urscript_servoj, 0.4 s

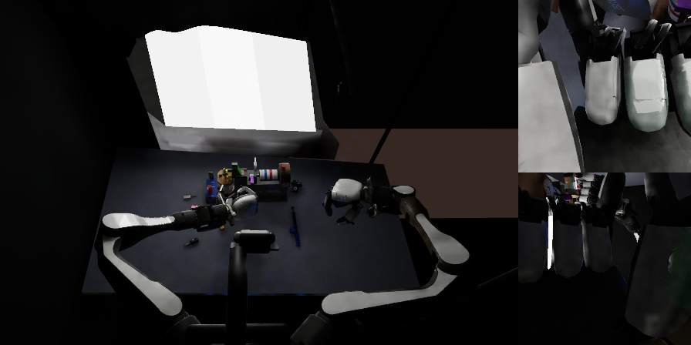R joints -37 -36 75 -74 61 23, 351 -274 173, -51 49 -70, -70 -72 0, 23, tips 29 98 70, 32 50 73, 19 75 5, 35 73 -7, 50 72 -24. L joints 35 -72 64 33 -16 108, 492 54 71, 47 1 -89, 13 -99 5, 10, tips 39 -95 64, 37 -58 67, 19 -76 8, 34 -73 -5, 46 -74 -24. Camera -130 -3 1137, 57 -1 -82, 0 -100 2
servoj([-0.6407, -0.6277, 1.3170, -1.2902, 1.0714, 0.4093]) # right
rq_move(194) # right
set_thumb([0.029, 0.098, 0.070]) # right
set_index([0.032, 0.050, 0.073]) # right
set_middle([0.019, 0.075, 0.005]) # right
set_ring([0.035, 0.073, -0.007]) # right
set_little([0.050, 0.072, -0.024]) # right
servoj([0.6154, -1.2541, 1.1190, 0.5774, -0.2841, 1.8852]) # left
rq_move(229) # left
set_thumb([0.039, -0.095, 0.064]) # left
set_index([0.037, -0.058, 0.067]) # left
set_middle([0.019, -0.076, 0.008]) # left
set_ring([0.034, -0.073, -0.005]) # left
set_little([0.046, -0.074, -0.024]) # left

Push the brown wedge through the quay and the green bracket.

rq_move(178) # right
servoj([0.6167, -1.2398, 1.1543, 0.8056, -0.3256, 1.6669]) # left
rq_move(255) # left
